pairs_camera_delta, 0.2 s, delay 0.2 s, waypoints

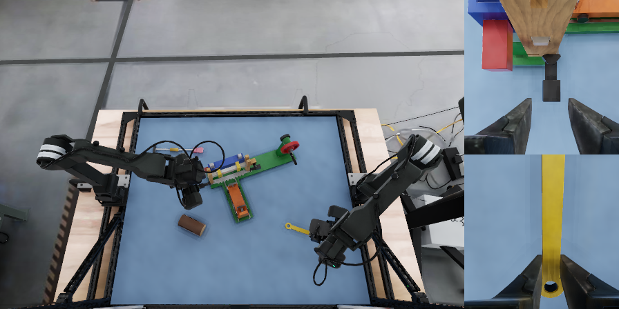R 324 286 936, 1 41 91, 33 -86 39, 13. L -128 105 987, 38 24 90, 33 87 -37, 27. Camera 1031, -1 -42 -91

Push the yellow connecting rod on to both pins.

R: position x=+0 y=+0 z=+0 rotation rx=-0.1 ry=+0.1 rz=+0.4 grip=-13 | L: position x=+3 y=+2 z=+6 rotation rx=-0.5 ry=+0.1 rz=+0.1 grip=+2
